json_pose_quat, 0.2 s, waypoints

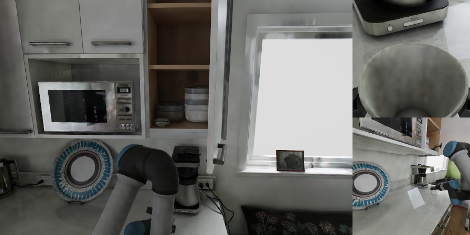R 470 -134 69, 75 -43 -50, -50 -87 1, 72. Camera -419 -169 803, 98 -1 -19, -1 -100 0
{"arm": {"position": [0.470, -0.134, 0.069], "rotation": [0.131, 0.837, -0.222, 0.482], "gripper": 0.072}}

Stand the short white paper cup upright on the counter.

{"arm": {"position": [0.471, -0.134, 0.065], "rotation": [0.132, 0.837, -0.222, 0.483]}}
